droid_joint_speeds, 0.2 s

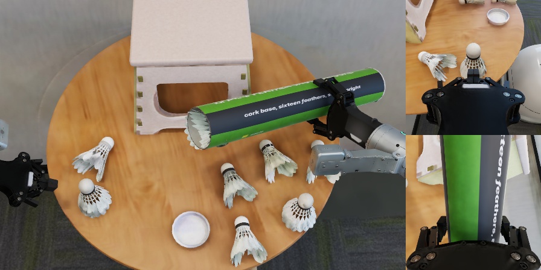R joints 54 42 -72 -63 -7 -16 4, 642 -193 131, 75 56 -36, 48 -8 87, 67. L joints -59 44 74 -36 -42 -21 -80, 495 275 90, 8 -78 -62, -99 -11 1, 0. Camera 157 4 859, 50 1 -87, 1 -100 -1

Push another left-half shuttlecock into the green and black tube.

[0.00, 0.00, 0.00, 0.00, 0.00, 0.00, 0.00, 0.62, -0.17, -0.11, 0.57, 0.28, -0.44, -0.25, -0.01, 1.00]
